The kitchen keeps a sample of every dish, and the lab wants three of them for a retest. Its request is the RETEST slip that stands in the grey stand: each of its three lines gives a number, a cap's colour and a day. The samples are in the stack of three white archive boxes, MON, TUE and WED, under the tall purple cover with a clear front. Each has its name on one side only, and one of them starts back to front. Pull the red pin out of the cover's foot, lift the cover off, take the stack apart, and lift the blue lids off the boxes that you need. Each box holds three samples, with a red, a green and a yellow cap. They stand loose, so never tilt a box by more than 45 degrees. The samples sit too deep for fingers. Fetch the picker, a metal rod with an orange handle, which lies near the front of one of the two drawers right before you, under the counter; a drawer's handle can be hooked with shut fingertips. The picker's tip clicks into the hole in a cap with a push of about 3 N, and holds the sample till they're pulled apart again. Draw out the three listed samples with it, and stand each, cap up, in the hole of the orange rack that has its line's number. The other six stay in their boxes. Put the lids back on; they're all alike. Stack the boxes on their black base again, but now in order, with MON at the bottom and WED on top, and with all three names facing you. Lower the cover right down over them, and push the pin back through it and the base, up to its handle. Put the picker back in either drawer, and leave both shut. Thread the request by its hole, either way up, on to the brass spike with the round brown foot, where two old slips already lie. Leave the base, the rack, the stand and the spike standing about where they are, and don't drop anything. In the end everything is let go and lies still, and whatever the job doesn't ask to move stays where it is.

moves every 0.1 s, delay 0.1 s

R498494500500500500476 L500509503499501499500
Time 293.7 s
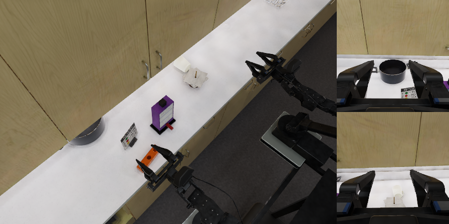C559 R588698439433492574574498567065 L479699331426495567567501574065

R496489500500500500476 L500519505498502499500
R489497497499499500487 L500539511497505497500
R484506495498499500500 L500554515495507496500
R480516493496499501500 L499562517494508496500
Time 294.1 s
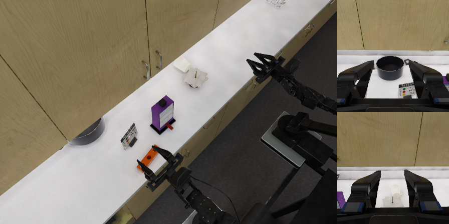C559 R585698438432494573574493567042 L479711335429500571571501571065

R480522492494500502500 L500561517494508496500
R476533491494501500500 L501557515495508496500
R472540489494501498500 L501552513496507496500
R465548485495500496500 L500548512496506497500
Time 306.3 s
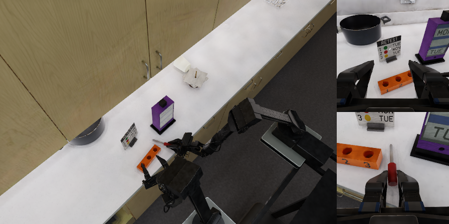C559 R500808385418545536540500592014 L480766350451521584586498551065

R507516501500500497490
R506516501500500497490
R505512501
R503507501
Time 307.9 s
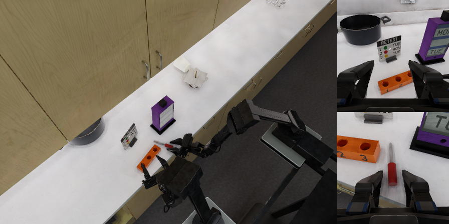C559 R501812385420548536540499591035 L480766350451521584586498551065

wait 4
R504490499
R507480497
R507456496
R505437493
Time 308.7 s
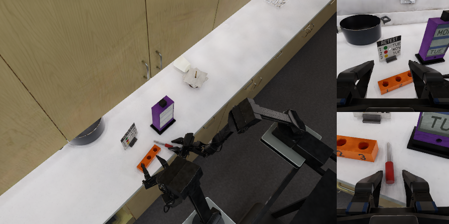C559 R504807386421548537541498591035 L480766350451521584586498551065

R500425504502503504516
R497421516503507507516
R494425534506513511509
R493430548508517514500
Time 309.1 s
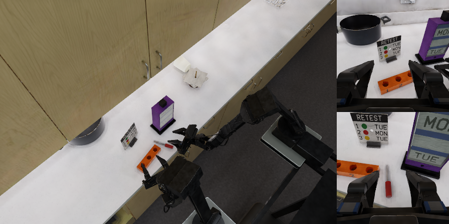C559 R502782390420540544547497588050 L480766350451521584586498551065

R492434558509520516500
R490435560509521517500
R491452545507516514500
R493468531505511511500
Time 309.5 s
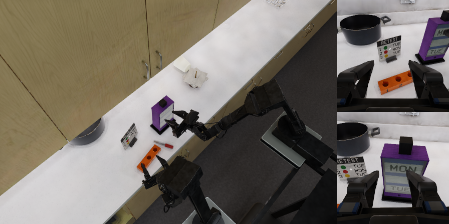C559 R500763410428521566567496575050 L480766350451521584586498551065

R495483515503505506500
R496492505501502503500
R497497501
R498499501
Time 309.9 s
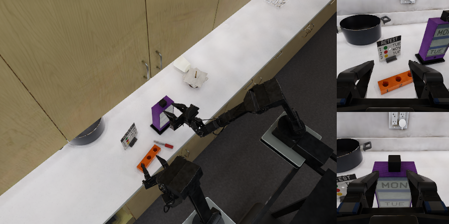C559 R500759413430516569570498571050 L480766350451521584586498551065

R497498500
R497498500
R498499500
hold
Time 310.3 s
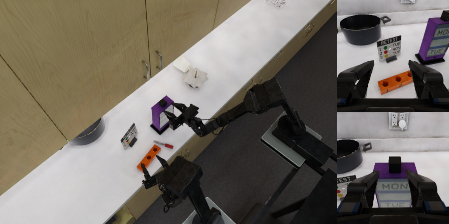C559 R499758413430516569570499571050 L480766350451521584586498551065

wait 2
R495502507
R491504513
R488505519
R486505521500501500500
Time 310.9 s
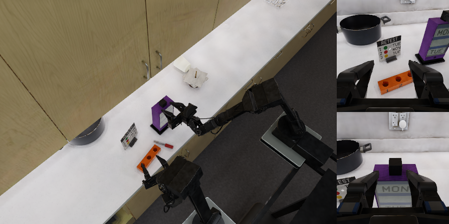C559 R496759416430516569570499571050 L480766350451521584586498551065

R486505518
R487504514
R491502507
R496500503
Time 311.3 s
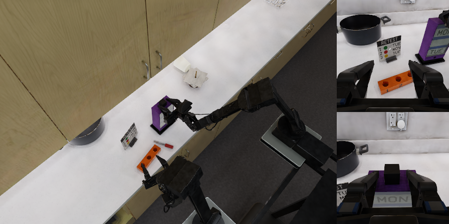C559 R492761422430516570571499571050 L480766350451521584586498551065

hold
hold
hold
R499499500500500500465
R499499500500500500465
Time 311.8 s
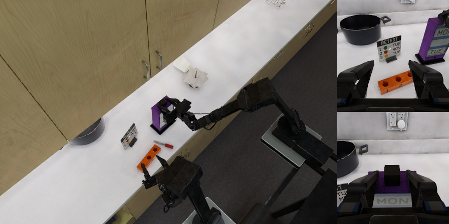C559 R492761422430516570571498571038 L480766350451521584586498551065

R499499500500500500478
R500500500500500500489
R500499500500500500489
R500499500500500500489
R500494500
R500489500
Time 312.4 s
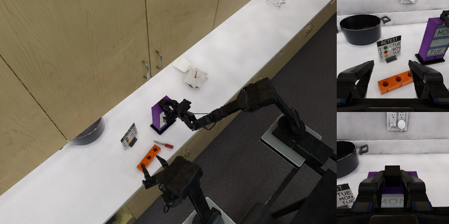C559 R492761422430516570571498571028 L480766350451521584586498551065

R500483500
R499477500
R499469500
R499462499
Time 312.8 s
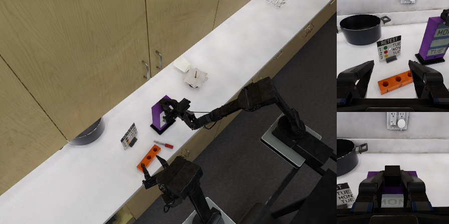C559 R492759422431518570571496571027 L480766350451521584586498551065

R499451500500500503490
R498443499500500504490
R498439499500500504490
R498440499500500504490
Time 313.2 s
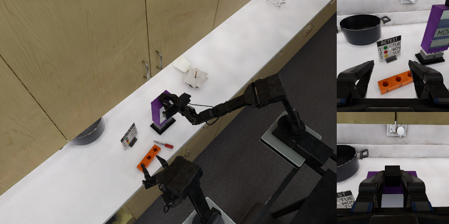C559 R492746422431518570571496571027 L480766350451521584586498551065

R499440499499500504490
R499441498499500504490
R499440498499500504490
R499440498500500504490
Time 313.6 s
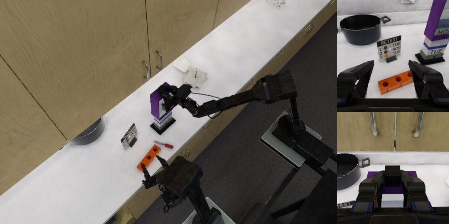C559 R491730423431518570571496570027 L480766350451521584586498551065

R500445498500499504490
R500449497499499504490
R500456497499499504490
R500461497499500504490
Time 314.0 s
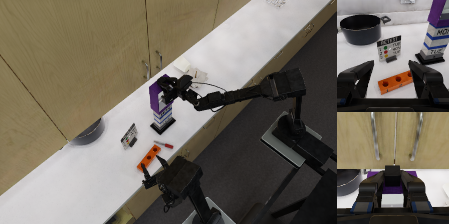C559 R491717423431518570571496570027 L480766350451521584586498551065

R508471504500499503490
R516480512500499503490
R534487531
R549492548
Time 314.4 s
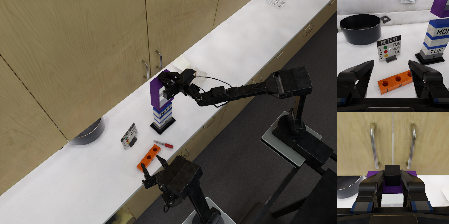C559 R495712426430517569570498571027 L480766350451521584586498551065

R558497559
R560501561
R543527548501498500490
R527551535
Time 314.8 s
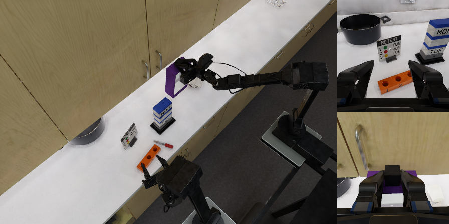C559 R514714448431516570572501570027 L480766350451521584586498551065

R510572520502497498490
R501583514502497497490
R489581519502498498490
R481576527
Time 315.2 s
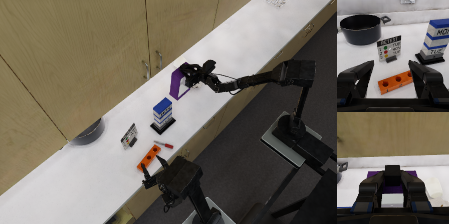C559 R516741455429517569570500572027 L480766350451521584586498551065

R466557540
R454540549
R455526546
R461519538
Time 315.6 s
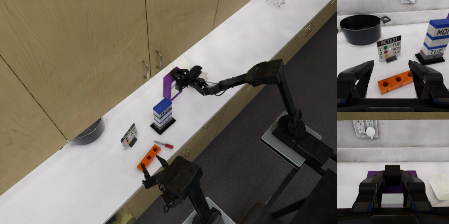C559 R503759470429518569570498572027 L480766350451521584586498551065

R476514523
R486514512
R493512505
R497511502
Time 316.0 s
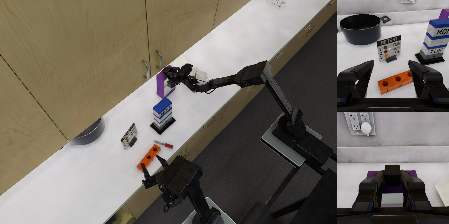C559 R496767476429518568569498572027 L480766350451521584586498551065

R499504501
R500502501
R501502501
hold
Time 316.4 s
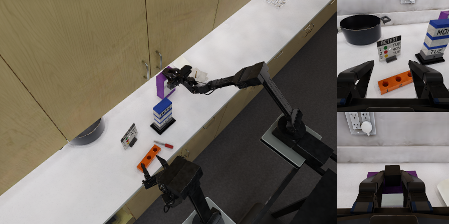C559 R496767476429516568569498572027 L480766350451521584586498551065

R502502501
R502502501
R501503501
R501502501
R501502501
R501503501
hold
R501502500
R501502500
R501502500
R501502500
R501502500
hold
R501502500
hold
R501502500
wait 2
R500501500500500499524
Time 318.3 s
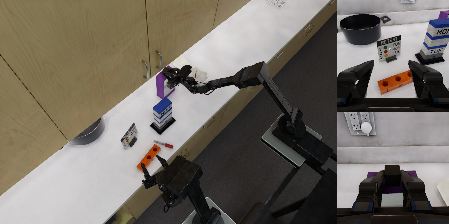C559 R496767476429516569569499572027 L480766350451521584586498551065

R500501500500500499524
R500497500501499500516
R500495500
R507493493
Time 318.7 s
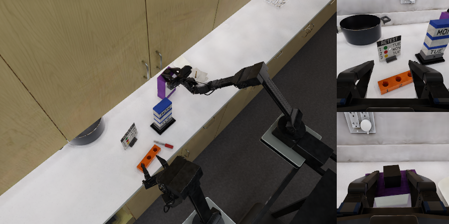C559 R496768476429517568569499572048 L480766350451521584586498551065

R514490488
R525485475
R533482464
R537479450494499503500
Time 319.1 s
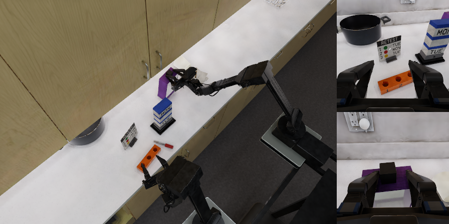C559 R506768471430519569570498571049 L480766350451521584586498551065

R538475439488498505500
R521477441472498508515
R504482447458499511515
R491488456450501510509
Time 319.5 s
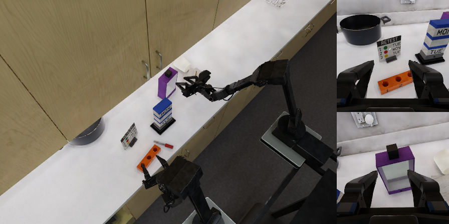C559 R516762453429534562570528565062 L480766350451521584586498551065

R486492460448502508500
R480491463448505505500
R478489468450508502500
R477487470451511498500
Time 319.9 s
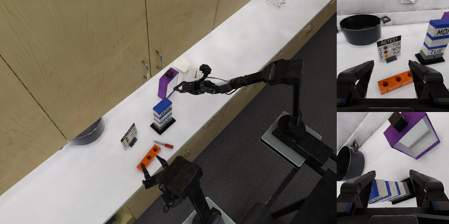C559 R512764441431563535572565524063 L480766350451521584586498551065

R477487470452513495500
R478489471455514489500
R478494470455515485500
R479495470458516480500
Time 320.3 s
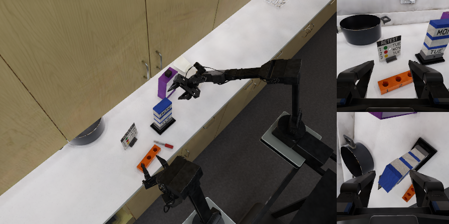C559 R505762431443582503577554465063 L480766350451521584586498551065

R479494469461516477500
R480496472469515476500
R480496473475513477500
R479502479485507484500
